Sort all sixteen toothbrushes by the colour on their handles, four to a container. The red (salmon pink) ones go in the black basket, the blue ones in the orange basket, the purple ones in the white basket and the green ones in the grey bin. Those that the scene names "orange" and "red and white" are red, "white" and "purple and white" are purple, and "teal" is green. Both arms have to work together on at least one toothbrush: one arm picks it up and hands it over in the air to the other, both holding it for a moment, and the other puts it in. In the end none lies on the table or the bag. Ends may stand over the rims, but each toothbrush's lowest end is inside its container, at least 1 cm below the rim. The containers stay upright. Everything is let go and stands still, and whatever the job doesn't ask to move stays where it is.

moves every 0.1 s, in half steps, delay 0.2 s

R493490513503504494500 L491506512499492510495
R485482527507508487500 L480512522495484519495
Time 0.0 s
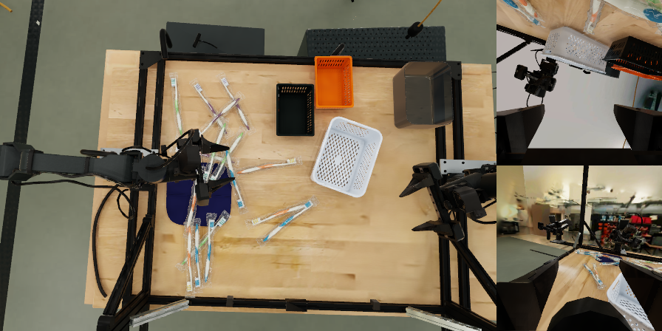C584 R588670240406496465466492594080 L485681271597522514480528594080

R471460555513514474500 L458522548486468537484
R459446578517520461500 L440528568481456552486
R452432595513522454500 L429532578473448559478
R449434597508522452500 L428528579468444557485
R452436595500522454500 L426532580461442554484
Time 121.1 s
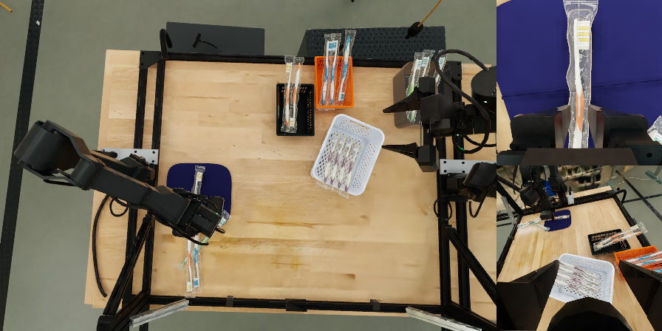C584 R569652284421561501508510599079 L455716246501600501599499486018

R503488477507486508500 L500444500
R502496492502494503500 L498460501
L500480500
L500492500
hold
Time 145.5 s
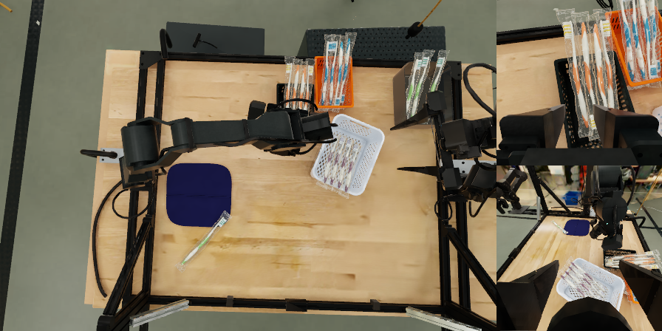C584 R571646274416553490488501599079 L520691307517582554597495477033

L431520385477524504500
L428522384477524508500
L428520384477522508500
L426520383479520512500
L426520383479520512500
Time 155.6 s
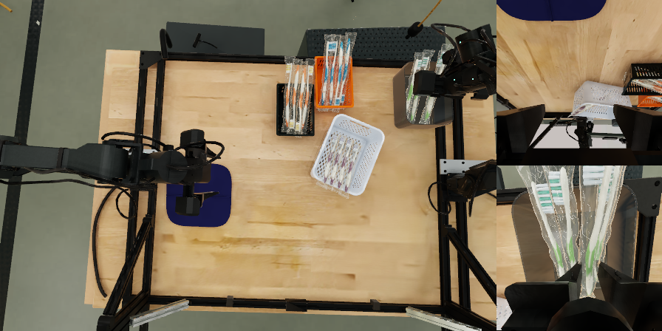C584 R627700325501599514600500492017 L477673263570571497504501600079

R499504498499500498510
R497500499499498498507
hold
hold
hold
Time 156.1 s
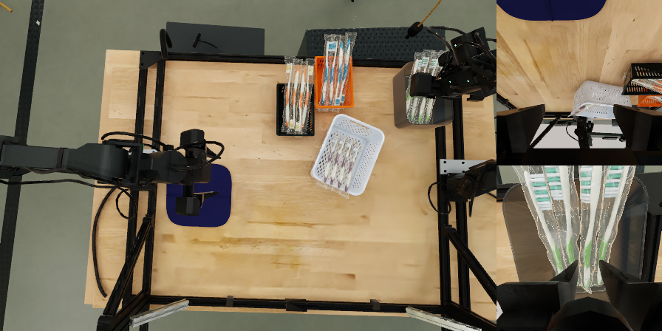C584 R626702325501599514600500493026 L477672263570571497504501600079

hold
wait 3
R502484499
R503470496
R497440490501498502500
R492418482502494503500
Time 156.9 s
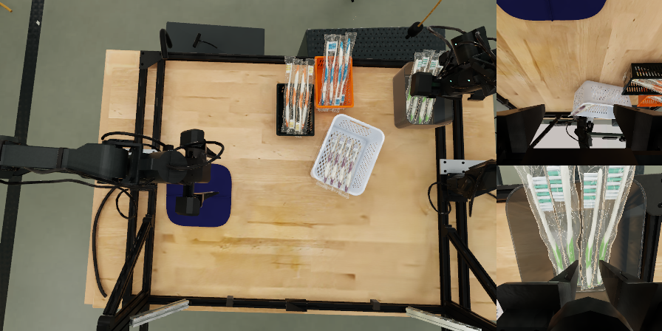C584 R626701325501599514600500493026 L477672263570571497504501600079

R465410467510474513514
R445416451515456519514
R421424432522436527527
R410430422526426531520
R405436416527420533527
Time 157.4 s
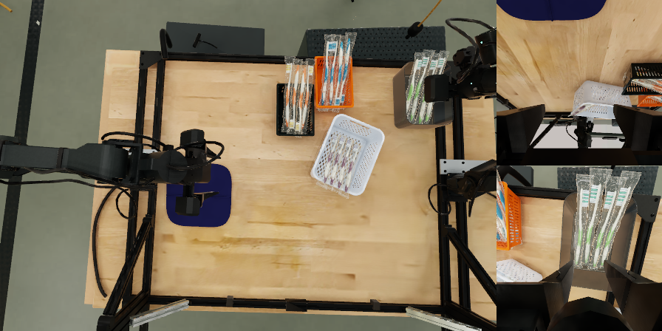C584 R618681317488597521599509514043 L477672263570571497504501600079

R406436417529420532517
R408434418532422533515
R408434418533422534507
R410434417533422534500
R410434417534422536500
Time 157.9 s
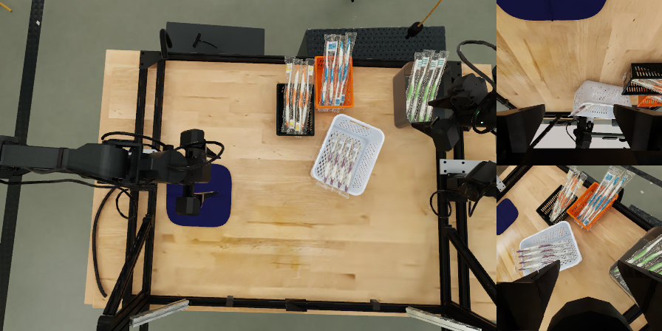C584 R595664296446582521562521576077 L477672263570571497504501600079

R417436421531428535500
R421438425531432535500
R441454444525450528500
R461470462515466519500
R482486485507484508500
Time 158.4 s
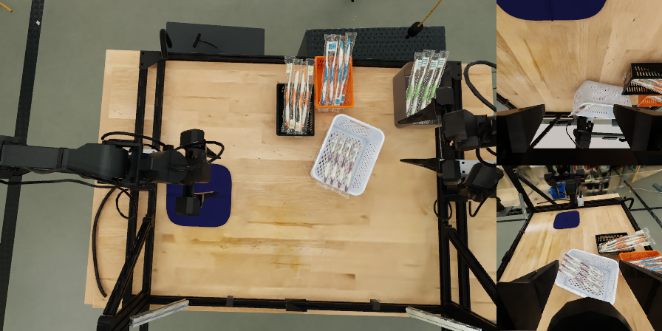C584 R574649277418558497500505600079 L477672263570571497504501600079

R494494494504494503500
hold
hold
hold
hold
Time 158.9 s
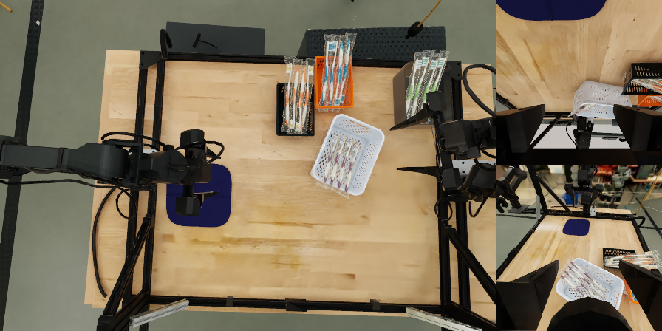C584 R570647274416553490488500599079 L477672263570571497504501600079

hold
hold
hold
hold
hold
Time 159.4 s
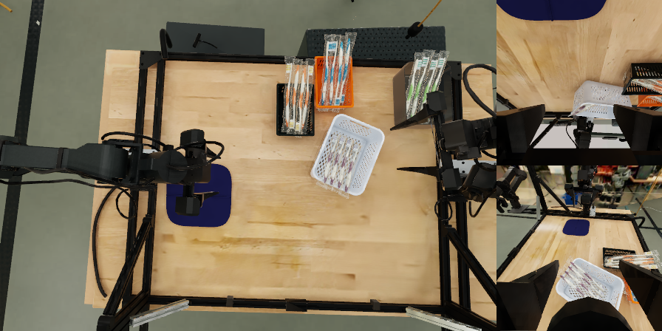C584 R570646274416553490488500599079 L477672263570571497504501600079

hold
hold
hold
hold
hold
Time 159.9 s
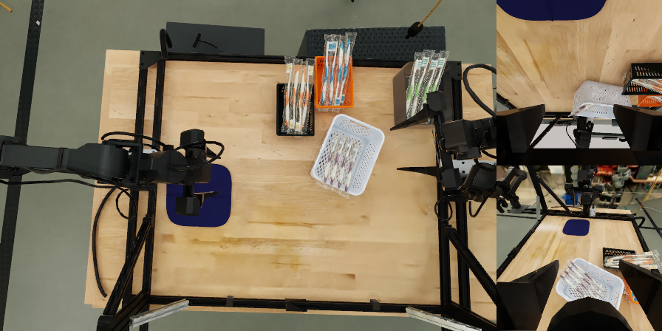C584 R570646274416553490488500599079 L477672263570571497504501600079

done
